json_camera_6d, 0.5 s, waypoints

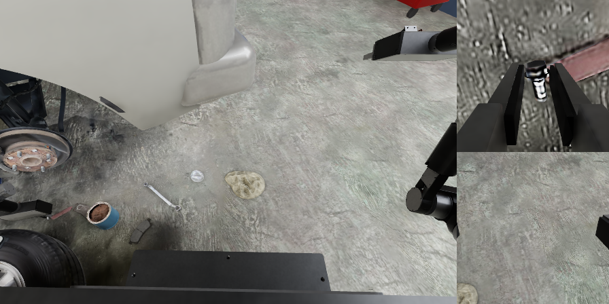R 429 -263 600, 2 -25 97, 100 1 -1, 82. L -828 291 989, -3 44 90, 98 -17 11, 15. Base. Camera 1003, 0 -58 -81
{"right": {"position": [0.429, -0.263, 0.600], "rotation": [0.007, -0.969, -0.246, 1.000, 0.011, -0.013], "gripper": 0.082}, "left": {"position": [-0.828, 0.291, 0.989], "rotation": [-0.197, -0.881, 0.430, 0.980, -0.165, 0.111], "gripper": 0.015}, "base": [0.000, 0.000, 0.000]}

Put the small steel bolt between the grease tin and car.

{"right": {"position": [0.429, -0.263, 0.600], "rotation": [0.007, -0.969, -0.248, 1.000, 0.010, -0.013], "gripper": 0.082}, "left": {"position": [-0.796, 0.245, 0.947], "rotation": [-0.373, -0.837, 0.401, 0.925, -0.303, 0.228], "gripper": 0.000}, "base": [0.000, 0.000, -0.001]}
